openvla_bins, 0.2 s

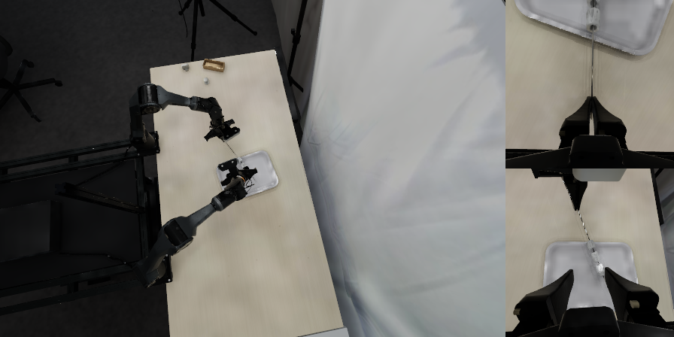R -60 16 1131, -2 -27 96, 93 -36 -8, 54. L -147 -147 1248, 15 51 85, -80 57 -20, 2. Camera 1200, 0 -28 -96

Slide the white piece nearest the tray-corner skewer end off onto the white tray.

127 124 137 128 125 122 136 124 119 132 128 132 141 0
